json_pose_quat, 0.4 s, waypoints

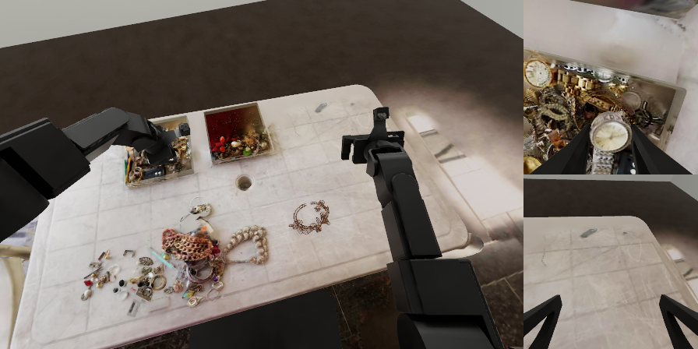R 616 -271 150, 86 -9 -50, -2 -99 15, 99. L 635 292 45, 24 -14 -96, -89 -42 -16, 39. Base. Camera 217 27 650, 50 -2 -87, -2 -100 1
{"right": {"position": [0.616, -0.271, 0.150], "rotation": [0.069, 0.866, 0.026, 0.495], "gripper": 0.099}, "left": {"position": [0.635, 0.292, 0.045], "rotation": [0.006, -0.832, 0.538, -0.138], "gripper": 0.039}, "base": [0.000, 0.000, 0.000]}

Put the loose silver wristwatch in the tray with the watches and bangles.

{"right": {"position": [0.616, -0.270, 0.150]}, "left": {"position": [0.636, 0.293, 0.045], "rotation": [0.010, -0.830, 0.541, -0.136], "gripper": 0.054}}
